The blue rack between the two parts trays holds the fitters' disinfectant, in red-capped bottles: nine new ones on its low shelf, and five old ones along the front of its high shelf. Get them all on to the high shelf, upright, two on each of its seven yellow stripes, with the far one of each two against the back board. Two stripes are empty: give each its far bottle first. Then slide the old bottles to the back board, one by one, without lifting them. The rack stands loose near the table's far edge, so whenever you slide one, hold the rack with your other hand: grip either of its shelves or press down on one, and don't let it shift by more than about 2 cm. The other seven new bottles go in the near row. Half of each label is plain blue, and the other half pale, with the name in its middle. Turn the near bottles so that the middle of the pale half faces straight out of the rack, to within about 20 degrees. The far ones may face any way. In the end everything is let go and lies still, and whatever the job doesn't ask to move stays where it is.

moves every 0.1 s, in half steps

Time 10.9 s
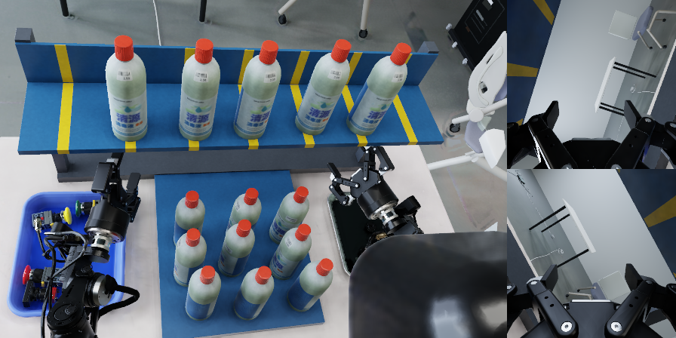C555 R583699406454497589545413520087e638670299 L469700385514491599469405496088e458683264

R502502484504496486500 L506502485498504514500
R502506466507492475500 L512506467497508526500
R508508455508490467500 L516508456496510534500
R508510453508490465500 L518510454496510536500
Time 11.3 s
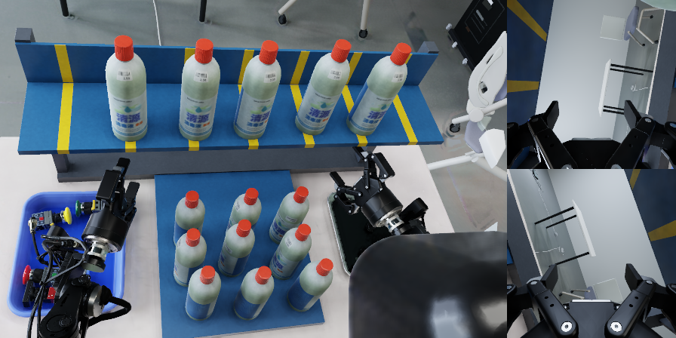C555 R583700399449501586527405517087e643667296 L472701379521496598488401498088e454681258

R508508453510490465500e538484472 L518508452498512536500
R506508450512488465500e534484470 L518508452498512536500
R508508451512488467500 L516508452498512536500
R510508451512488465500 L518506450498514536500
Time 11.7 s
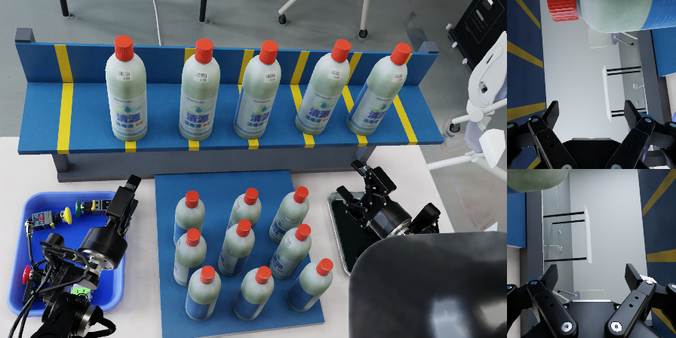C555 R583701389442507581501400509087e650662292 L476702370529504595514401499088e447677251

R508508451512488465500 L516508452498514536500
R506506450512488467500 L518506452500514536500
R506506450512488467500 L518506452502514534500
R506508448512486467500 L518506452502516534500
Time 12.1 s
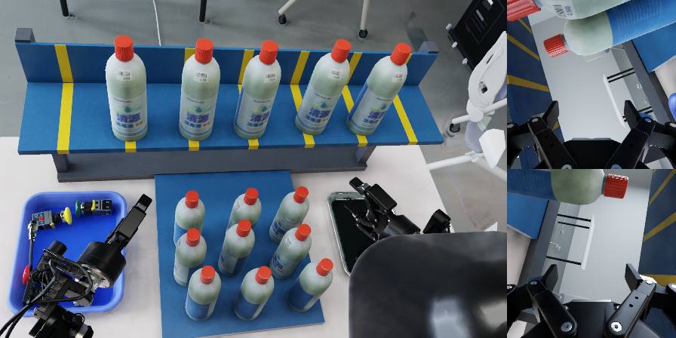C555 R584702379437514577476403498087e655656288 L480703360537512592539408496088e441671245

R506508448514486467500e523476475 L518508452502516534493
R506508450514486467500e521478474 L518506452502516534493
R506506452514486467494 L518506452502516534493
R506504452516486468494 L518504452504516535500
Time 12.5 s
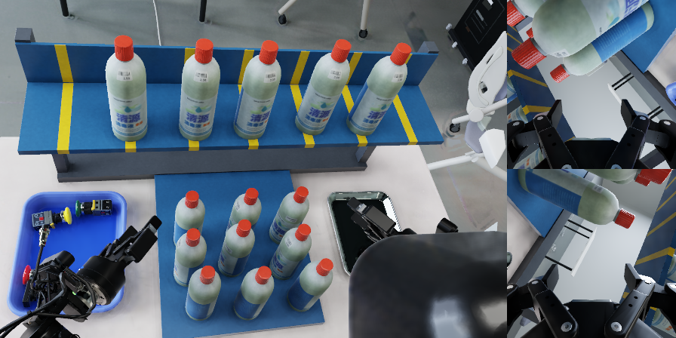C555 R584703369433521572455412483084e659651284 L483704351544520588560421488080e436663241

R506506450516486470494 L518504452504518535495
R506508450514484469500 L518504452504518533500
R506508450514484469500 L518504454506518533500
R506506452516484470500 L518506452506520531500
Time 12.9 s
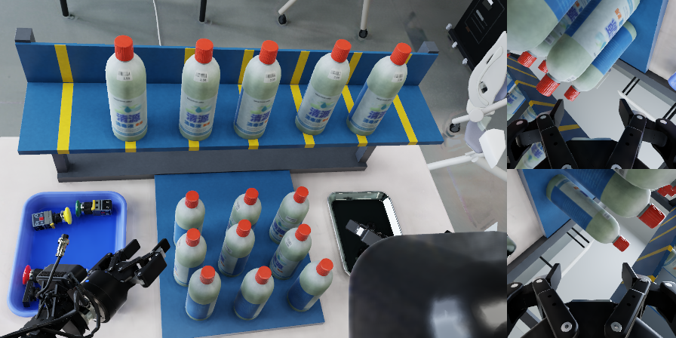C555 R585704359430528566440427467080e662644282 L487704341549528582575439476076e433656239

R504504452516482470500 L518504454506520531500
R506504450516482472500 L518504454506520531500
R504502452518482472500 L520502454506520531500
R504506452518482472500 L520504454506520531500
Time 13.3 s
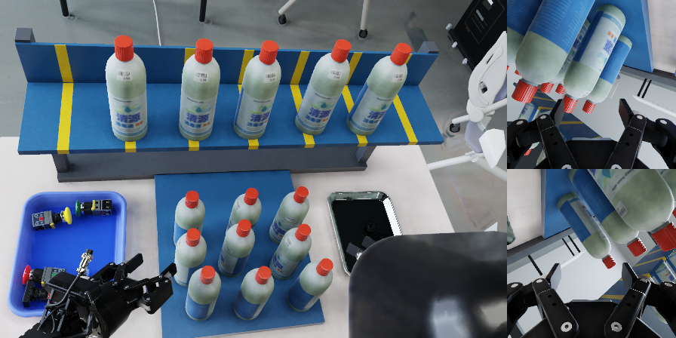C555 R585704349428534560432446449080e664638279 L491705332554536576582459461076e430649237

R500506454517482474500 L523504457509522529500
R500506454517482474500 L525506459509522529500
R493506455517480474500 L527506461509522529500
R491508455517480474500 L531508459509522527500
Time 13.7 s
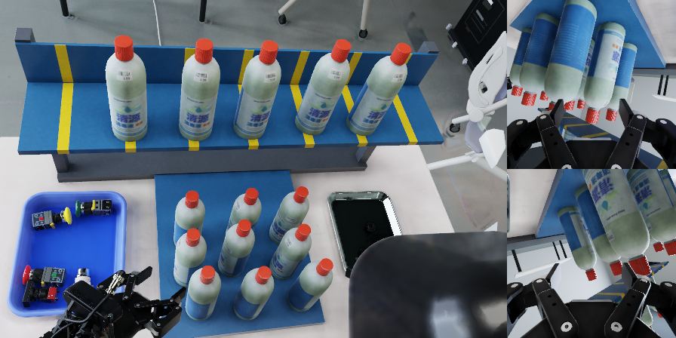C555 R583705340427541554433468433080e665634277 L497706324557543570581481445076e429644237

R487508456519480474500 L528506467507518523500
R485508460517482478500 L521506476506514517500
R489506474510490487500 L512502487503508508500
R493506479507492489500 L512504487503508508500
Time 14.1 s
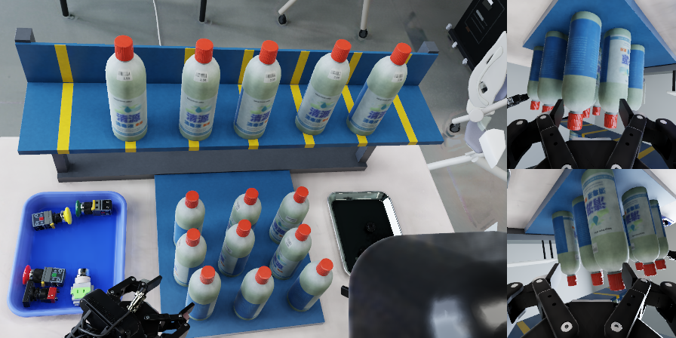C555 R581706333427545551438485423080e665632276 L501707319559546566578492437076e429643237

R493508479508490487500 L514502486505510511500
R494506483505492493500 L511502489503506506500
R496504487505494495500 L509502493501504506500
R494504487505494493500 L509502491501506508500
